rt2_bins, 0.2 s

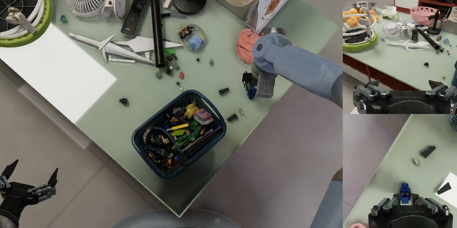R 518 -266 14, 0 0 -100, 20 98 0, 22. L 292 333 206, 78 -22 -59, -25 -97 3, 103. Camera 127 4 1285, 25 -1 -97, -5 -100 0

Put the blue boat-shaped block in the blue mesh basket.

0 127 129 139 128 129 128 225 128 128 128 128 128 128 0
